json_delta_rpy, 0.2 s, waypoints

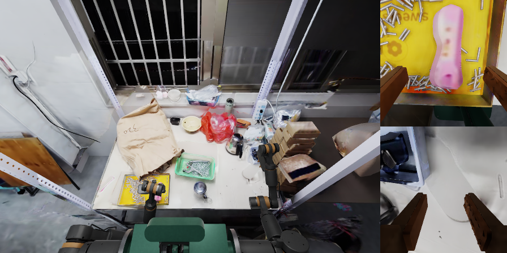R 520 -504 102, 17 -1 -99, -98 -10 -17, 29. L 345 191 94, 25 2 -97, 5 -100 -1, 61. Camera -41 -54 1179, 64 2 -76, 0 -100 -3

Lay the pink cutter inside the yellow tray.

{"done": true}
